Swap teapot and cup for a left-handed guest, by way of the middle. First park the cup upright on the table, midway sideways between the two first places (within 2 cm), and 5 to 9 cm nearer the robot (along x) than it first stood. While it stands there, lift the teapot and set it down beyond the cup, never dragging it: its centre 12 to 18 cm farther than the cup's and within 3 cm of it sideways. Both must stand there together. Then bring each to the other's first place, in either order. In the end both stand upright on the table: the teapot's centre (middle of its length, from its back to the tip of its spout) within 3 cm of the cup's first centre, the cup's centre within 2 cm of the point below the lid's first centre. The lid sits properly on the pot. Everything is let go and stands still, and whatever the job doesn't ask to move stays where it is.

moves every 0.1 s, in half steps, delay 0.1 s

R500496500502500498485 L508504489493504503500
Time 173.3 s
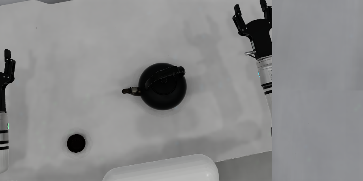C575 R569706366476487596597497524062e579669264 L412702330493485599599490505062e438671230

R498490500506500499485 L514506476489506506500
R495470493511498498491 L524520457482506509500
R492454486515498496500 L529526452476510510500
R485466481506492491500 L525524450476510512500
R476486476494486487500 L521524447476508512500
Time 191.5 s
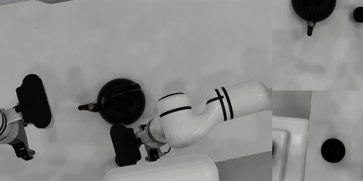C575 R503736278485599496473499596062e565644294 L436705277500600501533501406061e400633240

R497506483498500502500
R497506483
R498506487
R496506485
R496506485
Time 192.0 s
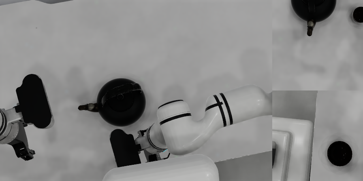C575 R502738274484599496473500596062e565646292 L436705277500600501533501406061e400633240

R498504487
R499500494
hold
hold
R490516496
R479532494
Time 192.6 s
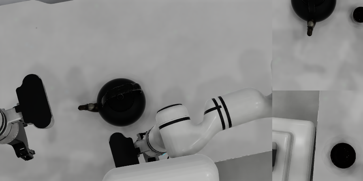C575 R501739273484599496473500596062e563648291 L436705277500600501533501406061e400633240

R469542493
R465544492
R463534490
R464524488
R464514488e464494496
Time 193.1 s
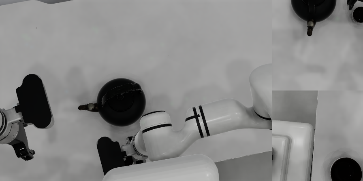C575 R494749272484599495473500596062e556652287 L436705277500600501533501406061e400633240

R467508490e465488500
R479502494
R490500496
R496500497500500502476
R496498497500500502476
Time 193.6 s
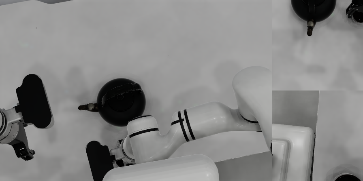C575 R489750271484599495473500596057e550651286 L436705277500600501533501406061e400633240

R500498500500500500486e494486511
R500500500500500500489e492482511
R500482502502500500489
R500464500500502500489
R498460502
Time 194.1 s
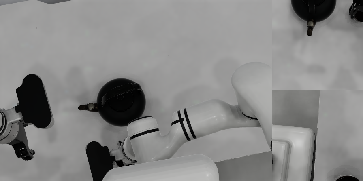C575 R489747270483598495473500596051e550649288 L436705277500600501533501406061e400633240

R500464502
R502480500
R500494500e494484509
Re495486507
hold
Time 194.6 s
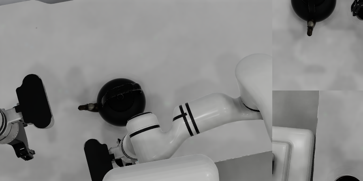C575 R488742270483598495473500596051e550646290 L436705277500600501533501406061e400633240

hold
hold
hold
R520500512
R543500522
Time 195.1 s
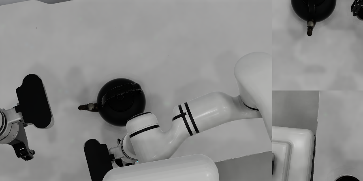C575 R489742271483598495473500596051e551645291 L436705277500600501533501406061e400633240

R560500531
R562500531
R563502533
R565502534
R562500539 L520498514500500500486
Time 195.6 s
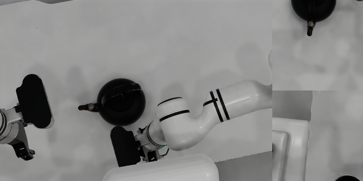C575 R503742278483598495473500596051e565642295 L436705277500600501533501406061e400633241

R557500544e565498497 L540498529500500500486
R548500553e556498493 L556496540500502500491
R541500556 L560496543
R526500563 L564496543
R515500567 L562498543
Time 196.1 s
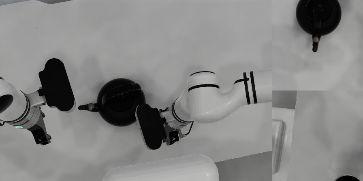C575 R516742291484599495472500596051e577640295 L446704285499600500534500406048e407634253

R502498569 L562498543
R494498570 L562496543
R488498567 L562498541
R486498560 L558498538
R487498551 L551498533
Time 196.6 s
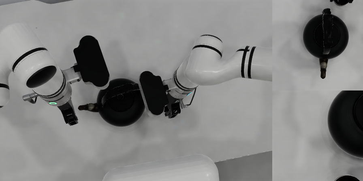C575 R517742309484599496473500596051e575637297 L461704296499600500533500406047e419634266

R489500541 L546500528
R491506531 L537500523
R492510523 L531500520
R493514515 L526500517
R492514509 L522500514
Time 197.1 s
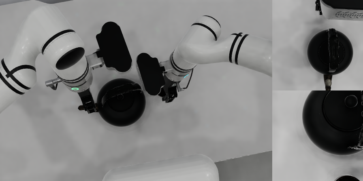C575 R516744319484599496474500596051e570638297 L470704302499600500533500406047e428632272

R493514505 L518500511
R493512503 L516500511
R494508501 L511500506
R494508499 L511500506
R494510501 L511502508
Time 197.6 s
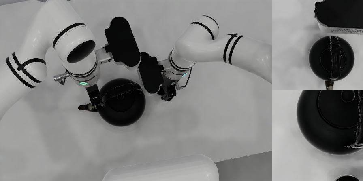C575 R515747320484599496474500596051e566640296 L473703304499600500533500406047e432631274

R494512499 L514502511
R494514497 L515500509
R496508497 L511500506
R498502498 L506500503
hold
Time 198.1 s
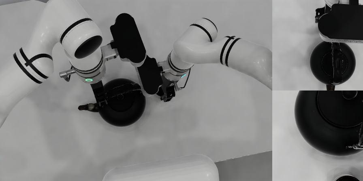C575 R515750320484599496474500596051e565642295 L475704306500600500533500406047e434631275

hold
R498500500500500500514
R498500500500500500513
R498500500500500500509
R498498500
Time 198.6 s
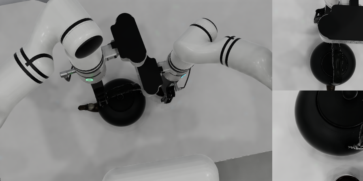C575 R515750320484599495474500596061e566641296 L476704306500600500533500406047e434631275

R502476500
R506456503
R523442508
R532436505
R530450505
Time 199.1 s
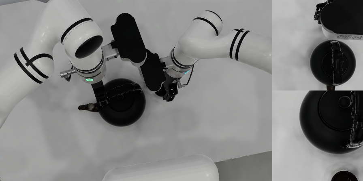C575 R516740320483598495473500596061e571636297 L476704306500600500533500406047e435631275

R540456503 L508512501
R551454497 L515522505
R557454500 L520524503
R555454499 L522528504
R557452500 L526534504
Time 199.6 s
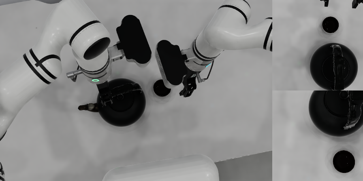C575 R528727320483598495473500596061e584627298 L479709307500600500533500406047e438633275

R551460501 L524530504
R540468501 L520532501
R537470498 L518536503
R525482498 L514536502
R510496500 L512532502
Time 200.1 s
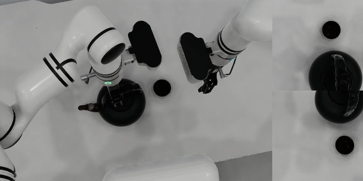C575 R537719319483598496473500596061e593621296 L484717308500600500533501405047e442636275

L506520499
L503510496
L498504498500500500460
L498502498500500500460
L500500500500500500467
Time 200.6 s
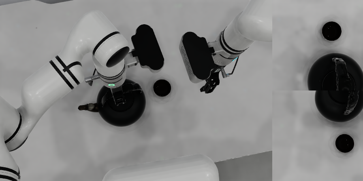C575 R537718319483599496474500596061e594621296 L485720308500600500532501405026e444638275

L498500500500500500482
L498500500500500500482
L500500500500500500482
L500486500
L500474500
L500470502
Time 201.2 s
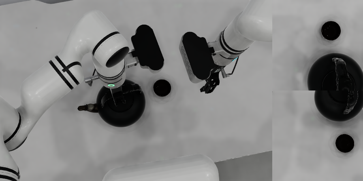C575 R537718319483599496474500596061e594621296 L485719308499600500532500405019e444637275

L499478504
L500482502
L502482502
L502482502
L502482502
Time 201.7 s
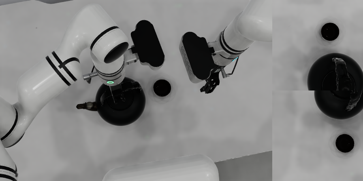C575 R537718319483599496474500596061e594621296 L484714308499600500532500405019e443635276

L502480502
L502484502
L500492502
L500496500
L502496500
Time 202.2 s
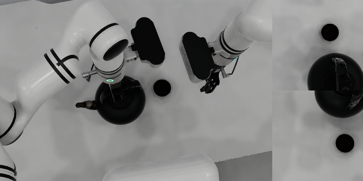C575 R537718319483599496474500596061e594621296 L485712308499600500532501405019e443634276

hold
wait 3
L486498487
L472500473
L457502458
L451504453
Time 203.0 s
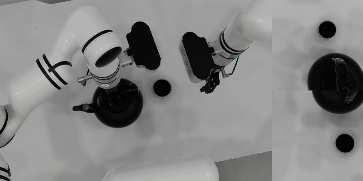C575 R537718319483599495474500596061e594621296 L482711305500600501532501405019e438635274

L449504453
L449504453
L449502453
L450502451
L455504456
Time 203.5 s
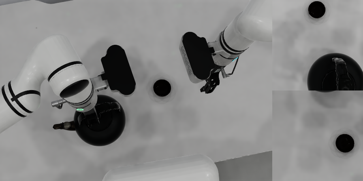C575 R537718319483599495474500596061e594621296 L469711291500600501532501405019e424639266

L460504461
L469508470
L472512475
L481516480
L486518485
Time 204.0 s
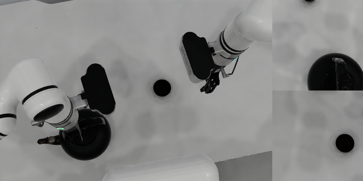C575 R537718319483599495474500596061e594621296 L461713284499600501532501405019e417641259

L493518491
L495518493
L497516495
L499516496
L500516498
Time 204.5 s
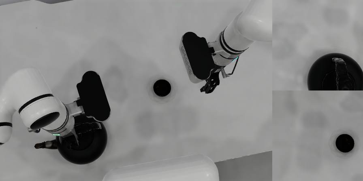C575 R537718319483599495474500596061e594621296 L459716283499600501532501405019e415642256

L502516498
L502514498
L502514498
L502510498
L504506499e505512495
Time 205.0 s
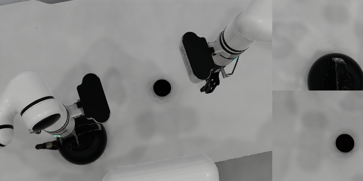C575 R537718319483599495474500596061e594621296 L459720282499600501532501405019e415644255

L504502499
hold
hold
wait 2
L500502498498500498529
L500500500500500500529
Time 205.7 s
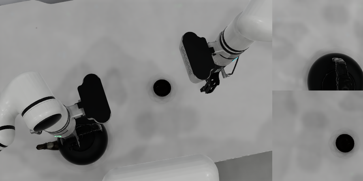C575 R537718319484599495474500596061e594621296 L459720282500600500532500405021e415645254

L500500500500498500523
L500500500500500500506
L500480498
L498460500
L489440502
